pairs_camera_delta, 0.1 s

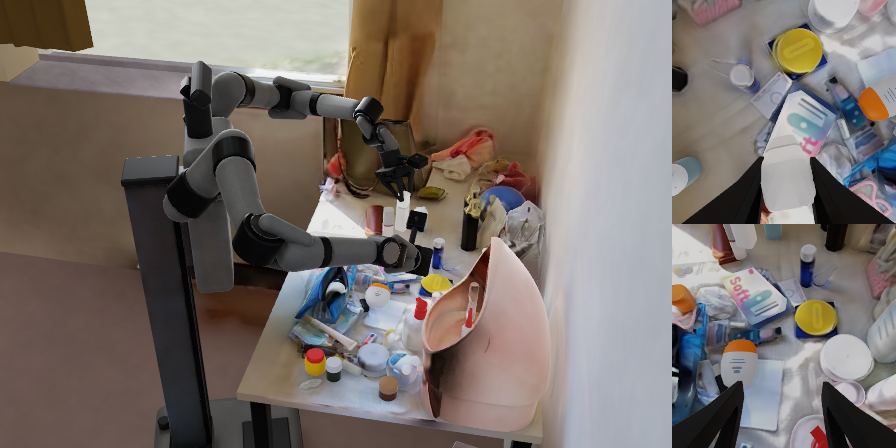R 181 85 1756, 17 8 98, 96 21 -18, 49. L 186 -77 1986, 33 92 23, -68 40 -61, 29. Camera 1287, 0 -83 -56

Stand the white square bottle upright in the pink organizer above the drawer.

R: position x=-2 y=-3 z=+11 rotation rx=+1.5 ry=-2.3 rz=-1.9 grip=+1 | L: position x=+1 y=+2 z=-15 rotation rx=+0.2 ry=+4.2 rz=+1.6 grip=-11
